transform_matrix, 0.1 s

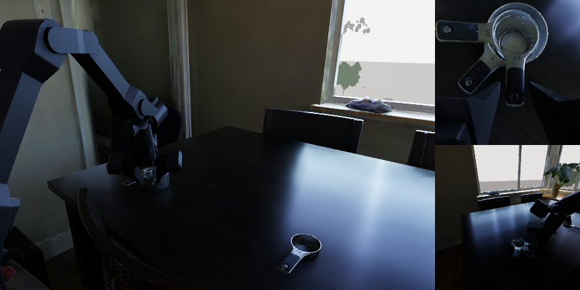R 418 193 51, 27 23 -94, 69 -72 2, 39. Camera -13 -424 405, 72 62 -32, 65 -76 0
matrix: 0.671 0.692 0.268 0.418 0.652 -0.722 0.231 0.193 0.354 0.020 -0.935 0.051; gripper: 0.039

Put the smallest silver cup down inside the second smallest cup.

matrix: 0.671 0.692 0.267 0.418 0.652 -0.722 0.231 0.193 0.352 0.019 -0.936 0.057
